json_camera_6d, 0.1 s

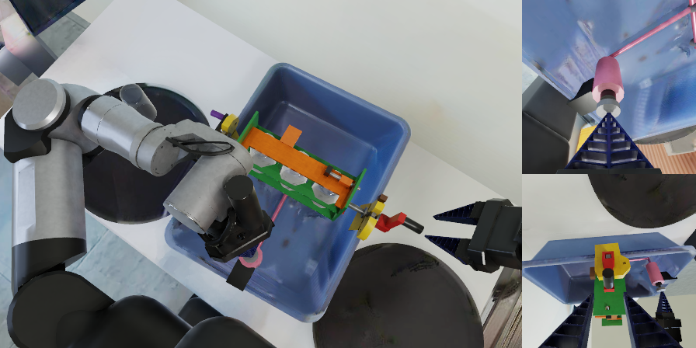R 310 97 664, -46 4 89, -51 81 -30, 39. L -22 155 732, 14 48 87, 86 -49 14, 0. Camera 935, 0 -27 -96
{"right": {"position": [0.310, 0.097, 0.664], "rotation": [0.727, 0.589, 0.352, -0.507, 0.807, -0.304], "gripper": 0.039}, "left": {"position": [-0.022, 0.155, 0.732], "rotation": [-0.489, -0.729, 0.480, 0.862, -0.488, 0.136], "gripper": 0.000}}

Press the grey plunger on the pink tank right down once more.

{"right": {"position": [0.310, 0.096, 0.664], "rotation": [0.727, 0.589, 0.352, -0.507, 0.807, -0.303], "gripper": 0.040}, "left": {"position": [-0.022, 0.157, 0.737], "rotation": [-0.487, -0.728, 0.483, 0.863, -0.486, 0.138], "gripper": 0.000}}
